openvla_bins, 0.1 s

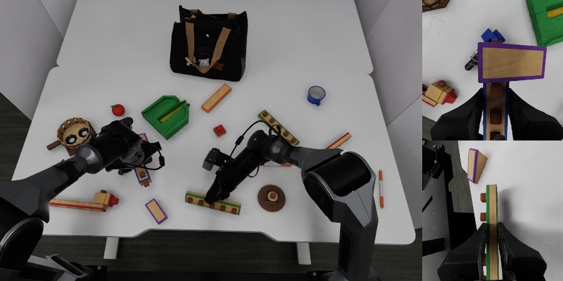R -3 159 818, -61 67 42, 22 -37 90, 16. L -202 59 801, -8 28 96, 91 -37 19, 31. Camera 848, 0 -45 -90

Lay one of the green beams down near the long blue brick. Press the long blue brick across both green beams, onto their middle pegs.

127 130 130 128 128 127 0 128 128 128 128 128 128 0
